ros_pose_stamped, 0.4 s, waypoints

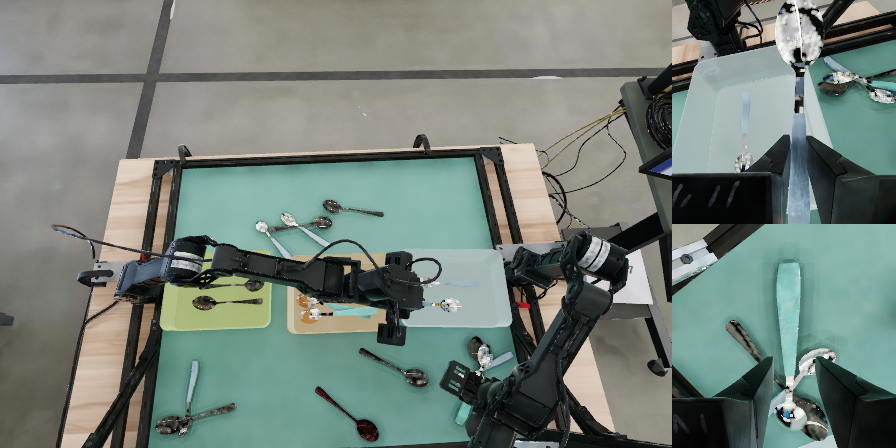R -271 -293 77, 2 -2 -100, 53 85 -1, 27. L -84 -178 145, -7 -80 -60, -97 18 -13, 10. Camera -254 4 988, 40 -2 -92, -5 -100 0
right_pose: {position: {x: -0.2715, y: -0.2928, z: 0.0765}, orientation: {x: 0.273, y: 0.962, z: -0.006, w: 0.010}}
right_gripper: {position: 0.0271}
left_pose: {position: {x: -0.0840, y: -0.1783, z: 0.1447}, orientation: {x: 0.548, y: -0.707, z: 0.327, w: 0.305}}
left_gripper: {position: 0.0098}

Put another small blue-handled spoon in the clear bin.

right_pose: {position: {x: -0.2718, y: -0.2924, z: 0.0769}, orientation: {x: 0.273, y: 0.962, z: -0.006, w: 0.010}}
right_gripper: {position: 0.0283}
left_pose: {position: {x: -0.0720, y: -0.2274, z: 0.1007}, orientation: {x: 0.610, y: -0.652, z: 0.307, w: 0.329}}
left_gripper: {position: 0.0000}
